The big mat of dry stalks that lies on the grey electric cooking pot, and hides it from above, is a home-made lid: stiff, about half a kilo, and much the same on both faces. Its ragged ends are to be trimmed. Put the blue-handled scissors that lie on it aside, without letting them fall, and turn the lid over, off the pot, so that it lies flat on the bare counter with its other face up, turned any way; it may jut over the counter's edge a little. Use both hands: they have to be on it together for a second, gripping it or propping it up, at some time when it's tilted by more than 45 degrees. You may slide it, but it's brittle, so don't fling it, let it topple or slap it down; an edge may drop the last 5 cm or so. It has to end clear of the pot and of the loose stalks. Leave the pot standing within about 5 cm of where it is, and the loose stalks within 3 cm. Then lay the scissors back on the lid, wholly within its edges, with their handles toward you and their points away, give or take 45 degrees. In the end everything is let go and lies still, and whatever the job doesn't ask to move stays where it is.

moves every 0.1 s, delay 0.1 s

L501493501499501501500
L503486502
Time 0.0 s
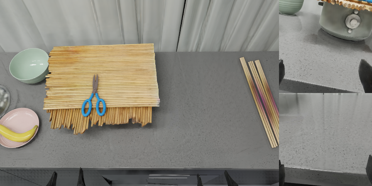C560 R562738299489526596599500511100 L423734299495517598599488507100

L506469506498504502500
L510449510499506504500
L514432517500508505500
L515427522499509506500
L517428528498509506460
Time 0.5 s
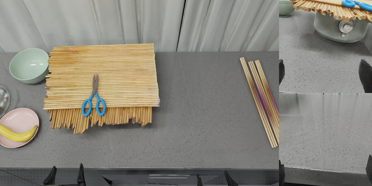C560 R562738299489526596599500511100 L426723303500523597600492502100

L517432533497509505460
L518438540496508505465
L519443544495507504485
L518454544495505502495
L516462541495503501500
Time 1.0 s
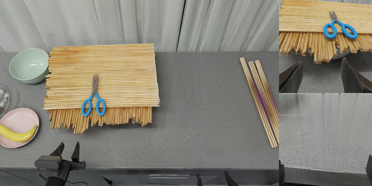C560 R562738299489526596599500511100 L432702318509534594600498491051

L513468539495502501500
L512472539496500501500
L512475540496499501500
L511478540496498500500
L510479539497497500500
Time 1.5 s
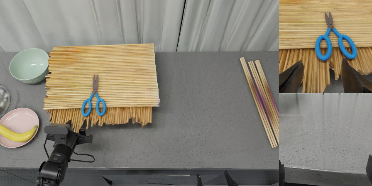C560 R562738299489526596599500511100 L437698337508548587600499491051

L510481538497497500500
L510482538498496501500
L509484537498495501500
L509485536499495501500
L508485534499495501500
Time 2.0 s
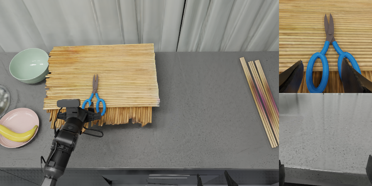C560 R562738299489526596599500511100 L442702355503559581600500497051

L505480520502496500500
L503480515503497500500
L502479514503497500500
L502478514503497500500
L501477511503498500500
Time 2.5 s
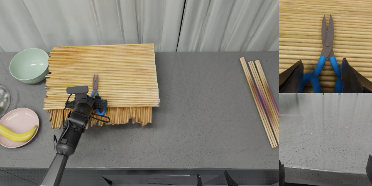C560 R562738299489526596599500511100 L444708368498566575600501502051

L501474507504498500500
L500471503505499500500
L499469501505499500500
L499468500505499500500
L499468499505499500500
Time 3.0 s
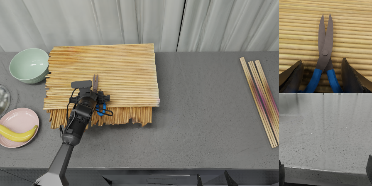C560 R562738299489526596599500511100 L445712373496569572600502503051

L499468498505499500500
L499469498505499500500
L499469497505499500500
L498469494505499500500
L498469492505499500500
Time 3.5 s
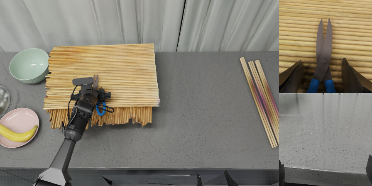C560 R562738299489526596599500511100 L446713376496570572600502504051

L498469491506500499500
L498469491506500499500
L498469491506500500500
L498471492505500500500
L499475494505500500500
L499483497504500500500
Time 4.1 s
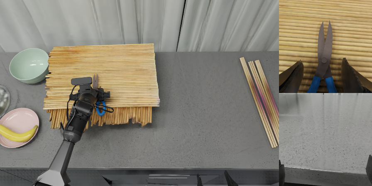C560 R562738299489526596599500511100 L445709375496568573600501505051

L500492499
L500498501
hold
hold
L500501504
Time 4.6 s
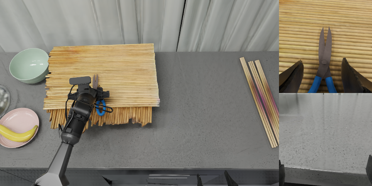C560 R562738299489526596599500511100 L445706374496566575600502505051

L501503507
L501504507
L501507508499501500500
L501508509
L500507509
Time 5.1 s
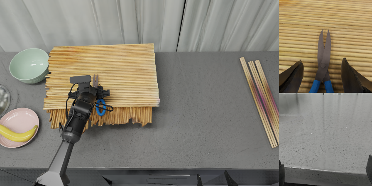C560 R562738299489526596599500511100 L446705376496566575600502504051

L501507509500502500500
L501507510
L500505509
L500506509500502499500
L500506509
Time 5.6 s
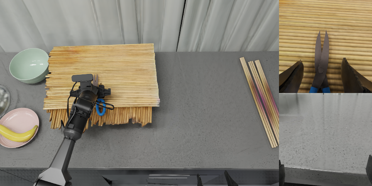C560 R562738299489526596599500511100 L446707378496566575600502503051

L500506509
L500507507
L500508506
L500507504
L499510503
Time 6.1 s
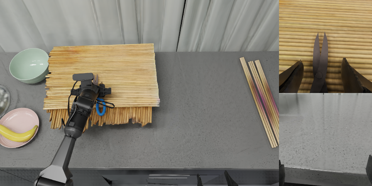C560 R562738299489526596599500511100 L447709380498566575600502501051

L499513502
L498512502
L498512502
L498512502
L498510502
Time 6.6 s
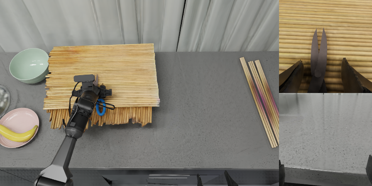C560 R562738299489526596599500511100 L447712380498566575600502501051

L498510502
L497512501
L498513501
L497515500
L497518499
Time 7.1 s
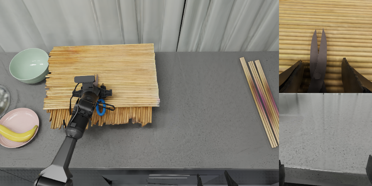C560 R562738299489526596599500511100 L447713381499564577600502500051

L497519498497499499500
L497519498496499499460
L500500500500500500460
L500500500500500500465
L502502500499500500482
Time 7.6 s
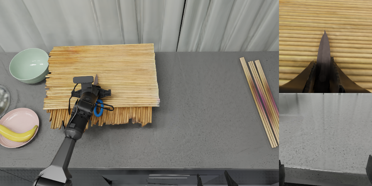C560 R562738299489526596599500511100 L446713381498563578600502501019

L501502500499500500483
L501502500500500500483
L500495498
L499488497499500499490
L491474491
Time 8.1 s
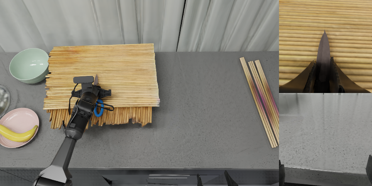C560 R562738299489526596599500511100 L446713381498563577600502501018

L483461485499500498490
L474464478
L467469474501499499490
L465478473
L465489472
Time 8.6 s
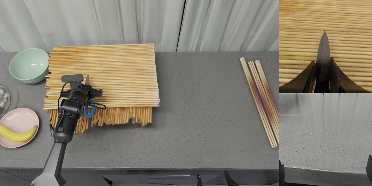C560 R562738299489526596599500511100 L438702374498565576600502502018

L465495472500499499490
L466497473
L467497475
L467497475
L467498476501500498490
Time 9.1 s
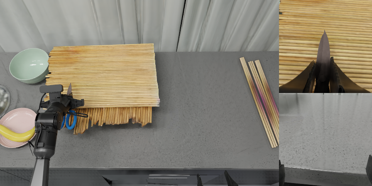C560 R562738299489526596599500511100 L422700362496566575600503503018

L468499476
L468500476501500497490
L469501476501500497490
L469503477501500496490
L470505477500500496490
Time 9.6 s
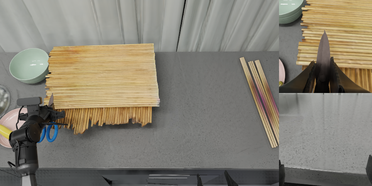C560 R562738299489526596599500511100 L407699350494566575600503505018

L470507478500500496490
L472513479501501496490
L474519480501502495490
L476522482501502494490
L486530489502503494490
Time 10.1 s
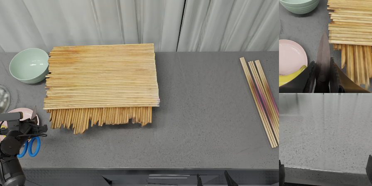C560 R562738299489526596599500511100 L392703338492567574600505506018

L495537496503504494490
L500541501503505493490
L503541505503504493490
L505542508504503493490
L506545510503502492490
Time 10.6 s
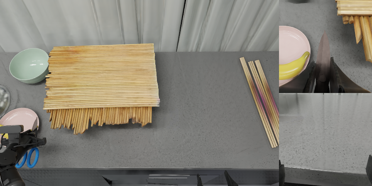C560 R562738299489526596599500511100 L390717333496567574600506500018

L507547511503502492490
L508547511503502492490
L510545511503502491490
L510531510502501491490
L510526510502501491490
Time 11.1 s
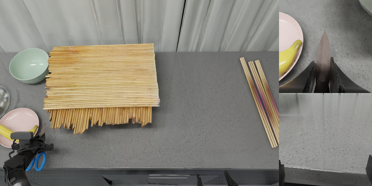C560 R562738299489526596599500511100 L390735334498566575600507497018

L512524510502501491490
L513526509502502490490
L513522508502502490490
L513518508502502490490
L514515508503502490490
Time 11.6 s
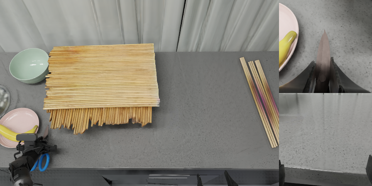C560 R562738299489526596599500511100 L390743336497567574600508496018

L514514507503502490490
L515513507503502489490
L515511507503502489490
L515511507503502489490
L515510507503502489490
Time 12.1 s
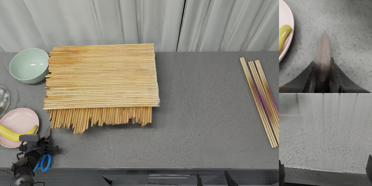C560 R562738299489526596599500511100 L390748336498567574600508496018

L515508507503502489490
L515505506503502490523
L515503506503502490523
L515502506503502489517
L515502505503502489500
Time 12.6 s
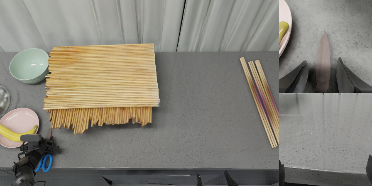C560 R562738299489526596599500511100 L390749337497567574600509496039

L515502505504502489500
L514501505503502490500
L513501503503502492500
L509500502502502495500
L506500501501501497500
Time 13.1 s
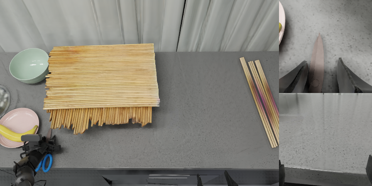C560 R562738299489526596599500511100 L393750338502566575600502496040

L503500500
L502500500
hold
hold
hold
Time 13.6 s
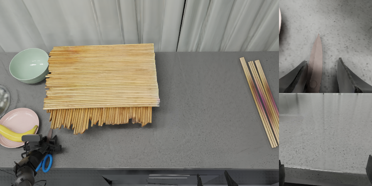C560 R562738299489526596599500511100 L394750338504565576600500495040

L499493496501499500511
L498486492502497500511
L495470484504491500505
L492457477505485500500
L491458477504481497500
